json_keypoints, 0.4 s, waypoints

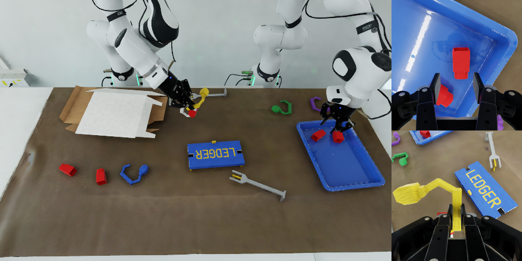R 444 -34 200, 19 67 -72, 91 -39 -12, 14. L 471 549 93, 0 0 -100, -87 -49 0, 47. Camera 1041 -46 876, -58 3 -82, 2 100 2
{"right": {"points": [421.3, -113.8, 286.5, 428.9, -27.1, 202.2, 459.9, -40.5, 198.1]}, "left": {"points": [471.1, 548.7, 213.0, 441.9, 532.0, 93.0, 500.6, 565.3, 93.1]}}

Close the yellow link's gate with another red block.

{"right": {"points": [416.7, -99.7, 297.9, 431.8, -13.9, 214.8, 450.1, -22.0, 212.2]}, "left": {"points": [462.5, 548.9, 213.2, 433.3, 531.8, 93.2, 491.9, 566.2, 93.3]}}
